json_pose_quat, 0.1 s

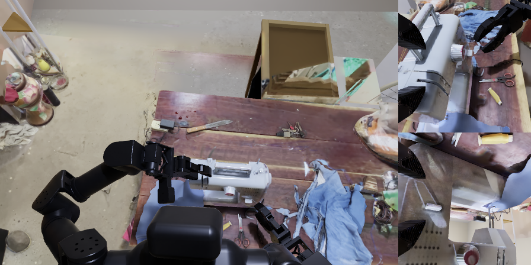R 227 -266 152, 80 47 -38, 33 19 92, 62. L 326 -45 303, 5 -64 -77, 6 77 -64, 57. Camera -17 -25 1315, 45 -1 -89, -1 -100 0
{"right": {"position": [0.227, -0.266, 0.152], "rotation": [0.276, 0.415, 0.720, 0.482], "gripper": 0.062}, "left": {"position": [0.326, -0.045, 0.303], "rotation": [0.031, 0.018, 0.940, -0.339], "gripper": 0.057}}

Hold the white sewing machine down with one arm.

{"right": {"position": [0.229, -0.258, 0.151], "rotation": [0.274, 0.416, 0.726, 0.475], "gripper": 0.064}, "left": {"position": [0.333, -0.041, 0.302], "rotation": [0.033, 0.017, 0.940, -0.339], "gripper": 0.058}}
